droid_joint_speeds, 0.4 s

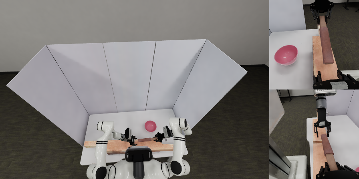R joints 93 66 100 -90 -111 79 -171, 266 -188 297, 1 69 -73, 100 -3 -2, 24. L joints -105 -82 -133 95 96 -43 -189, 270 0 236, -1 -67 -74, -100 3 -1, 51. Camera -77 34 1421, 66 -4 -75, -5 -100 1

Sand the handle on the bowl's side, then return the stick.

[-0.08, -0.10, -0.07, 0.14, -0.11, 0.14, 0.04, 1.00, 0.16, -0.15, -0.08, -0.13, -0.10, 0.02, 0.12, 0.47]
